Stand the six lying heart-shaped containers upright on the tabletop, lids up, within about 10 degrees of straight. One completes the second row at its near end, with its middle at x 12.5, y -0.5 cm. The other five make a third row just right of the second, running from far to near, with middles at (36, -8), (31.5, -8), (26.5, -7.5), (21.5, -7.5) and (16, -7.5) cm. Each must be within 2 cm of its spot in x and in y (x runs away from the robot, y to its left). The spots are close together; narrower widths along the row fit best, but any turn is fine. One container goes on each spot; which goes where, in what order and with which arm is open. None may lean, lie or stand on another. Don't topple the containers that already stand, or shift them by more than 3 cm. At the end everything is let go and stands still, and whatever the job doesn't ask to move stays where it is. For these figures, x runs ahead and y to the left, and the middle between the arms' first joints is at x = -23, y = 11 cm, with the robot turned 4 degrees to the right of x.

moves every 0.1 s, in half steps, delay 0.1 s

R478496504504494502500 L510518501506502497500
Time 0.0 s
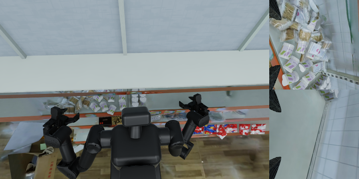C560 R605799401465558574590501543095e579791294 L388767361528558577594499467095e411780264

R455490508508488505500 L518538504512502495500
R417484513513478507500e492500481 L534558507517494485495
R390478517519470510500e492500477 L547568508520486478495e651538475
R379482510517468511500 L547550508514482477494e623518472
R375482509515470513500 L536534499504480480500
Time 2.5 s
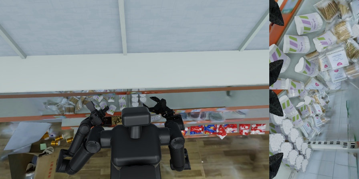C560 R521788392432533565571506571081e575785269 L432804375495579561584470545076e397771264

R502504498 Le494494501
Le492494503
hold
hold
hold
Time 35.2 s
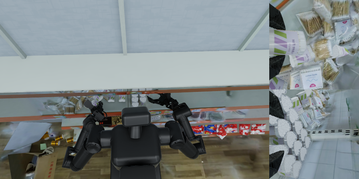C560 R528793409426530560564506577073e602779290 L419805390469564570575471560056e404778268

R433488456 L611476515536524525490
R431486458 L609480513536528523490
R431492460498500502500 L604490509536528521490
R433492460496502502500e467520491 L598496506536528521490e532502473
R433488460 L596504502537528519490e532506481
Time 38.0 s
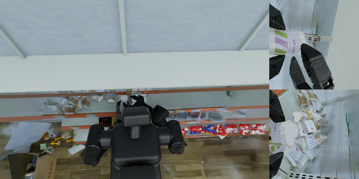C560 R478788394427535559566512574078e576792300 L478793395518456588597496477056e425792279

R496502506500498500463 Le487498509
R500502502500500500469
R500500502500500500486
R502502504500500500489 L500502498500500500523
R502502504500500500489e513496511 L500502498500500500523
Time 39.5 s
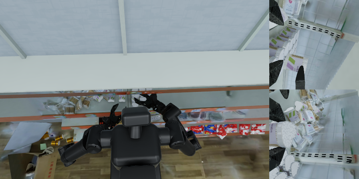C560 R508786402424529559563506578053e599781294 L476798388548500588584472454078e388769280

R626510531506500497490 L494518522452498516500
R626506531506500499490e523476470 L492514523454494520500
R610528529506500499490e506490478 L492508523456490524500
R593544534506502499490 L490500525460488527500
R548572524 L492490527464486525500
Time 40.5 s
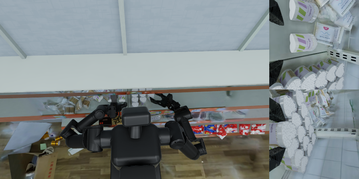C560 R536804412424526560562500579053e603778289 L469807396511577563599489496078e391771311

Re490508501 L499494508496496504500
R500496504 L502498504
R502494502
R502496502
hold
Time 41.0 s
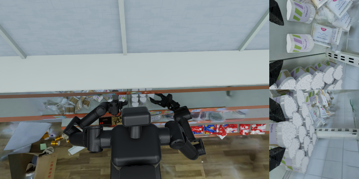C560 R536804412424526560562500579053e601779289 L469806397509578562600491498078e395773317

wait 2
R493510509500498504490 L504516518500496500500
R488524519497496508490 L507534539500492500500
R491526515498498506490 L510550545
R495516510 L508556545
R498508502500500500521 L503550536e511502515
R500502500500500500521 L502540528e509500515
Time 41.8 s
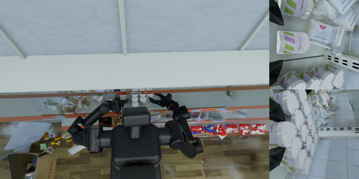C560 R535809415422524558561503579055e600781292 L471818407507578562600490501078e400776319

R500500500500500500518 L500528524
R500500500500500500508 L502522518
R511494493 L503512510500500500490
R519488486 L502504504500500500490
R530482474 L502500502500500500466
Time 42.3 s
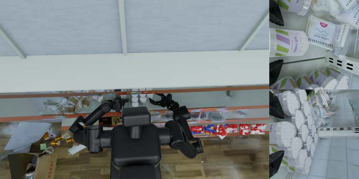C560 R536808414422524558561503579073e600780290 L471823411506578562600491501071e401777321

R537478467 L502500502500500500471
R519468461496502498500 L502500500500500500479
R498458458494506498500 L500500500500502500485
R469450459494508498500e498488458 L500476496500502500485
R455454462492508497500 L501452494500500500485
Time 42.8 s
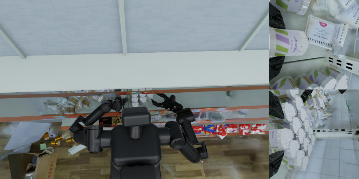C560 R538799405426528561564505576073e603776282 L471822410507579561600491501058e401777320

R441458465494506499500 L508428495520498504490
R435466466496504500500 L515422491540496505490
R426476468496502500500 L526438472548498502490
R424482470498502500500 L529452466550500502490
R422484471498502502500e466524499 L530464458550504500490
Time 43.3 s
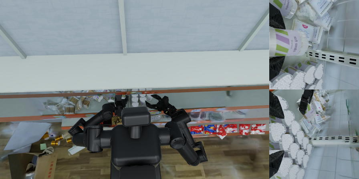C560 R523792397430532563568507573073e600778278 L473803409501552586600495502058e400779311

R422486471e464526503 L528468458550506496490
R422482473498502502500 L522480456548506498490e501512412
R422484473 L517488459548504498490e513514421
R420480473500500502505 L509502463546502498490
R422484473498502502505 L507506468548504498490
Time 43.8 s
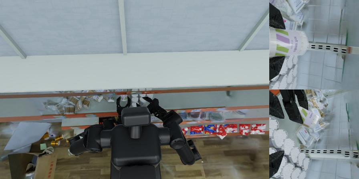C560 R504790391431534564570509570074e591783281 L478792402505502600600493495058e402783295

R426484476498502502505 L506508476550504500490
R430482476 L504512482552502502490
R441486481500500502500 L501512488548502502490e561536509
R453488484 L497512494544502504490e564532522
R469490489 L494510499528498502490
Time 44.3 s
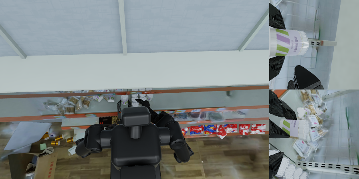C560 R489787386433535565572510569078e583788284 L479791395509456589599497488058e412789294

R480494494 L494508505516498501490
R490498497 L498498502508500501490
R496500500e503502512 L496500506
Re503500510 L498498504
hold
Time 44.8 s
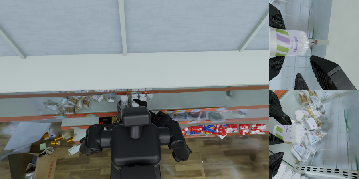C560 R487786385432534565571510569078e581790287 L479793396509450586599499489058e417791297

hold
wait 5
R485498517496500500500
R469496534494500499500
R464488541
R467492535500500504500
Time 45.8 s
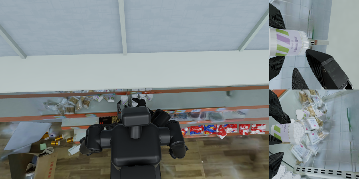C560 R482787390432536564572512569078e576792293 L479792396509450586599499489058e417791297

R472504526
R474508522e501502536
R485504513500502500463e514498529
R498502506500500498463
R498498500500498500469
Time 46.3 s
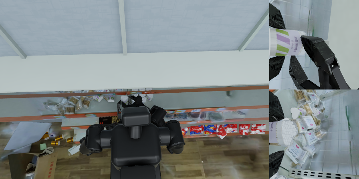C560 R478788394432536564572513569056e574793300 L479792396509450586599499489058e417791297

R500502502500500500486
R502502502500500500489 L500500498500500500521
R502502502500500500489e519496510 L500500496500500500521
R502500502500502500489e521494512 L497506464500500500517
L492514431500500500507
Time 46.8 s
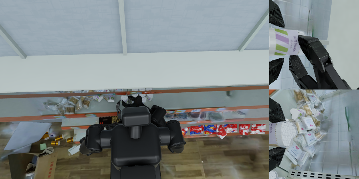C560 R478788395433536564572513568053e578792301 L478792394508449586599499489076e414789294

R523498494504496500490 L480522430480504500500
R547498488506494501490 L469520443460506501500
R592504482508494497490 L465512463450506502500e406432422
R619502474510492497490 L465508483446504503500e409422442
R637508471510492495490 L458506500446500503500
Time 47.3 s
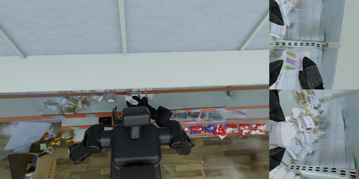C560 R493785392428530563568508573053e593783293 L470798384512482598599497488077e399779282

R639514468508492495490 L461506509446498503500
R635530469508492495490 L464506519446494503500
R629546471506492497490 L464506527448492504500
R579584487 L461502537451492504500e473472534
R530610503e473520484 L458498543451490504500e484488545
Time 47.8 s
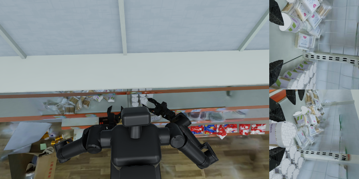C560 R522792387424525560562500579053e611765273 L459805389505536593600495496077e384764286

R496584504e468536499 L452494544451490504500
R491548507 L452488550453494506500
R496518506 L450486548457496506500
R498504502 L450482548461498505500
L460480541478498504500
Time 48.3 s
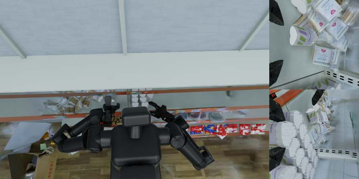C560 R522804388424526560562501579053e607768272 L449808395500576565600498502077e382762301

L473484530490498503500
L491496511494500501500
L496498506
hold
hold
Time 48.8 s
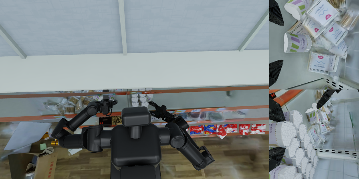C560 R522804388424526560562501578053e607769273 L445806399498579562600500503077e382761309

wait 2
R495512508500498502490 L499522512
R489526515498496504490 L500540528
R493528515 L501552536
R497518510 L501554540
R500508504500500500521 L499546534
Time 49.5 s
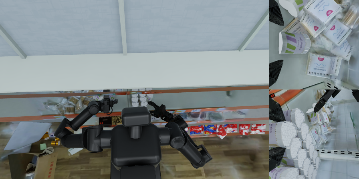C560 R520808390423525558561503579053e606771275 L445816406498579562600500503077e385764310

R502504500500500500521 L500536526
R502502500500500500518 L500528522
R502504498500500500508 L503524516
R511500493 L501512508500500500490
R519496488 L502504502500502500490
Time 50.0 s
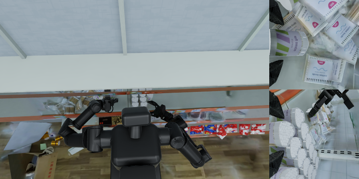C560 R520808390423524558561503579073e606770274 L445822410498579561600500503076e388768313

R528490480 L500500502500502500466
R532486475 L498500502500500500471
R526476472496502498500 L500500502500500500480
R518466473494504498500 L500502500500500500485
R491456483492506497500 L502476498500500500485
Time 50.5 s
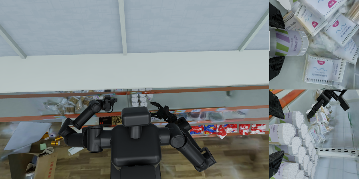C560 R526801385424525559562504578073e608766270 L445822411498579562600500502058e388768312

R472454496492508495500e495500492 L502452496500500500485
R455454510494506498500e489524515 L516430495522498502490
R450458524496506500500 L531426491540494505490
R443468531498504500500 L557448469546498504490
R443474537 L567462468550498502490
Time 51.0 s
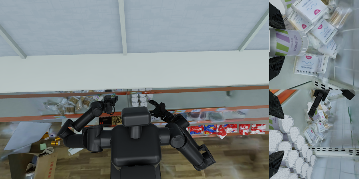C560 R516794387429533562568507573073e606769274 L449806411492560580600504507058e389770307

R441478535500502502500 L574478456550502500490e543556415
R439480533 L576484454550504498490e547550414
R434478521500502502500 L572492454548506498490
R433480510 L572500456548508498490
R433478488498502502500 L559504463548508498490
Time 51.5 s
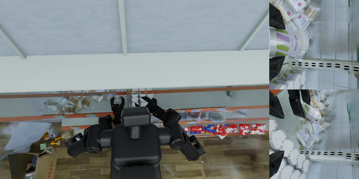C560 R501791393431534564570508571073e599781287 L466796403494512599600501506058e399781291

R438482475 L553506468548508498490
R444482469500502502505 L542502475550508500490e563538485
R456488470498502500505 L538498481552506500490e572540502
R464492473498500502505 L523498488548502500490
R472492480 L518494496544504502490
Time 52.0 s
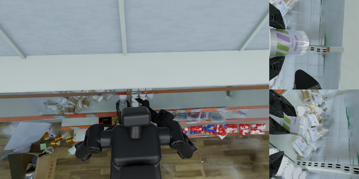C560 R489787387432534565572509569078e590786290 L476793396500464593600498500058e413789289

R483498485 L512494501530502503490
R489500489498500500500 L508498503516500501490
R496502496 L504496500508500501490
hold
hold
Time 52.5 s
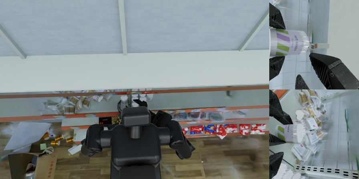C560 R487787385432534565572510569078e586788292 L478792396501450587600500499058e420792295

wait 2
R483498517496500500500
R467496535492498499500
R462488543
R468490543500502502500
R471506530
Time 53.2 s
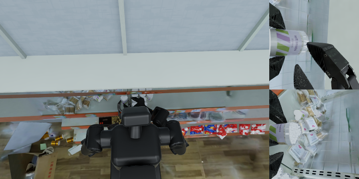C560 R480787391432537563571513569079e579792299 L478792396501450587600500499058e420792295

R476508524e497500534
R487508513500500500463e512496525
R498506506500498500463
R500504502500498500469
R502504502500500498486
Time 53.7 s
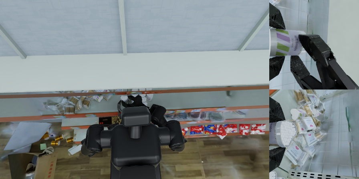C560 R477788394431537563571513569053e577792305 L478792396501450587600500499058e420792295

R502504502500502498489 L502500498500502500521
R504504502500502500489 L502502498500502500521
R502504502498500500489e517494511 L501508466500500500517
R502504500e519494516 L500516434500500500507
R524502506502498498490 L483522414
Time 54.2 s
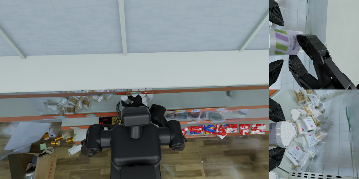C560 R477788394432538563571514569053e581790305 L478793390501449586600500499078e419791292

R542500504504498500490 L467520411
R580502505506498499490 L469514435e485486439
R604504503508496497490 L475508462e496490450
R624508506508496495490 L481506484
R626512503508494497490 L492504495
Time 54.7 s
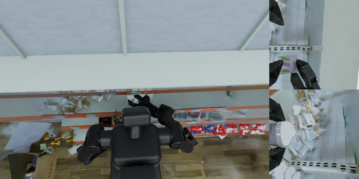C560 R496786396428532562568510573053e597782298 L472795376501450586600499498078e415789281

R630512503508494497490
R632520503504496494490e555432420
R632518505506496495490e530446424
R630512505506498497490 Le509500487
R616536508504498496490 Le511502485
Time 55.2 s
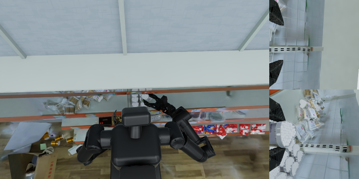C560 R527785397424527560562502578053e612768282 L472795376502450586600500498078e415789280

R597554510504498498490
R553578513
R513590513
R491566507e471536508
R494542505e475528506
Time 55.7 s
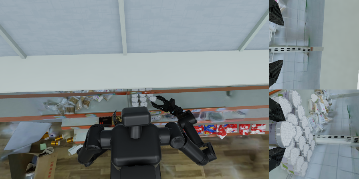C560 R538802399424527559561500579053e611767278 L471795376501450587600499498078e416789279

R498514506
R500506502
hold
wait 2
R493514507496496502490
R485528517492492503490
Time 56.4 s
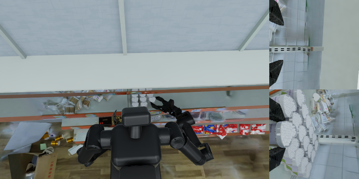C560 R537805400423526558561502579053e608771280 L471795376501450587600500498078e416789279

R491526517496494504490
R497516512
R500510504500500500521
R500502500498500500521
R500500500500500500518
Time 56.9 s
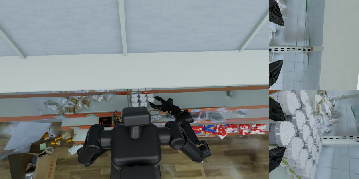C560 R536809402421527556559505581066e608772283 L471795376501450587600500498078e416789279

R502498500500500500508
R521488486
R538478473
R563466465
R578456460
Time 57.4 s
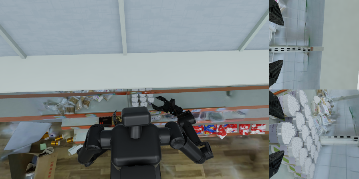C560 R542804398421526555558505581073e610769279 L471795376501450587600500498078e416789279

R583452469
R580452477e507470464
R559464487e500484476
R539476495
R516490497
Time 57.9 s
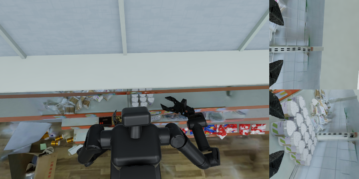C560 R559794393421527555559505581073e613762272 L471795376501450587600500498078e416789279

R506498499
hold
hold
hold
hold
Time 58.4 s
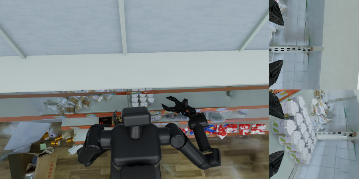C560 R559793393421527556559505581073e613761271 L471795376501450587600500498078e416789279

hold
hold
hold
hold
hold
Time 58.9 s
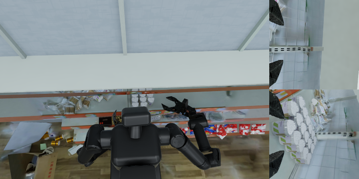C560 R559793393421527556559505581073e613761271 L471795376501450587600500498078e416789279

hold
hold
hold
hold
hold
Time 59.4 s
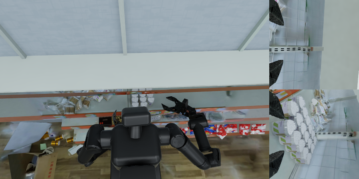C560 R559793393421527556559505581073e613761271 L471795376501450587600500498078e416789279

done
